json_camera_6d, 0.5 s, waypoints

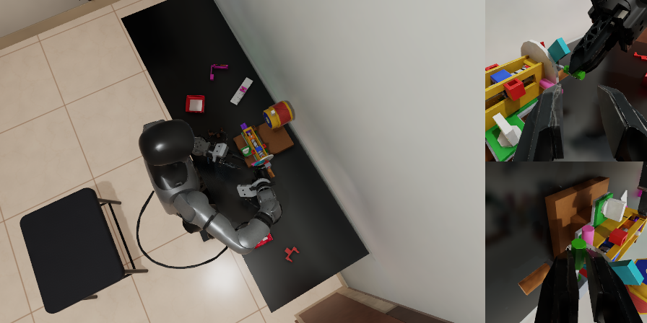R 57 40 1187, -15 -50 85, -30 -80 -52, 10. L -7 7 1175, 93 37 3, -35 90 -26, 29. Camera 1257, 0 -28 -96
{"right": {"position": [0.057, 0.040, 1.187], "rotation": [-0.943, 0.330, 0.028, -0.296, -0.802, -0.518], "gripper": 0.010}, "left": {"position": [-0.007, 0.007, 1.175], "rotation": [0.122, -0.230, -0.965, -0.349, 0.901, -0.259], "gripper": 0.029}}

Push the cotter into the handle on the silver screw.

{"right": {"position": [0.060, 0.037, 1.187], "rotation": [-0.947, 0.319, 0.047, -0.295, -0.801, -0.521], "gripper": 0.000}, "left": {"position": [-0.007, 0.007, 1.175], "rotation": [0.123, -0.230, -0.965, -0.348, 0.901, -0.259], "gripper": 0.029}}
